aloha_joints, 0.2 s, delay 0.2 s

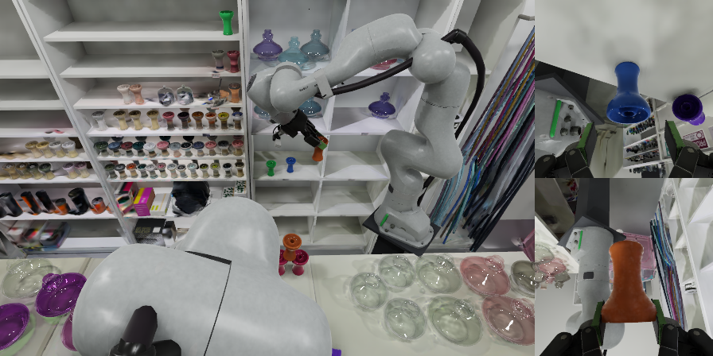R joints 94 -1 -61 -118 -11 70 -10, 300 -339 520, -51 -53 -68, 72 -70 1, 54. L joints -7 -23 -51 -162 -41 112 -10, 73 239 321, -51 11 -85, -22 -98 0, 80. Camera -206 473 1136, 53 -55 -65, -72 -69 0
[-0.124, -0.407, -0.884, -2.831, -0.709, 1.948, -0.180, 0.91, 1.646, -0.025, -1.057, -2.052, -0.191, 1.220, -0.177, 0.61]

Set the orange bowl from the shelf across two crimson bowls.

[-0.104, -0.416, -0.907, -2.834, -0.721, 1.943, -0.169, 0.92, 1.700, 0.138, -0.986, -1.883, -0.258, 1.264, -0.502, 0.16]
